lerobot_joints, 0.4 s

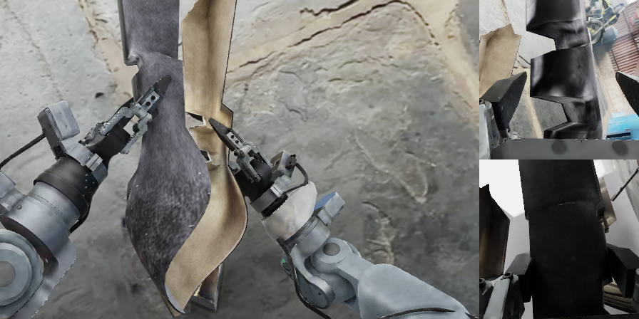R joints -57 66 -21 77 131 -7 -44, 497 17 320, 80 54 27, 1 43 -90, 58. L joints 18 -13 35 -128 -133 -6 -6, 487 77 541, 71 -67 -22, -18 -47 86, 84. Camera 102 38 1428, 29 -5 -95, -18 -98 0
{"right_j1.pos": -56.8, "right_j2.pos": 66.1, "right_j3.pos": -21.3, "right_j4.pos": 76.6, "right_j5.pos": 130.7, "right_j6.pos": -7.1, "right_j7.pos": -44.4, "right_grip.pos": 58, "left_j1.pos": 18.2, "left_j2.pos": -12.7, "left_j3.pos": 35.1, "left_j4.pos": -128.5, "left_j5.pos": -132.9, "left_j6.pos": -5.7, "left_j7.pos": -5.8, "left_grip.pos": 82}

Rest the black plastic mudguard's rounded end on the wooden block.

{"right_j1.pos": -56.7, "right_j2.pos": 66.3, "right_j3.pos": -21.3, "right_j4.pos": 76.7, "right_j5.pos": 130.6, "right_j6.pos": -7.1, "right_j7.pos": -44.8, "right_grip.pos": 17, "left_j1.pos": 18.5, "left_j2.pos": -11.4, "left_j3.pos": 35.3, "left_j4.pos": -129.0, "left_j5.pos": -133.4, "left_j6.pos": -5.5, "left_j7.pos": -5.0, "left_grip.pos": 83}
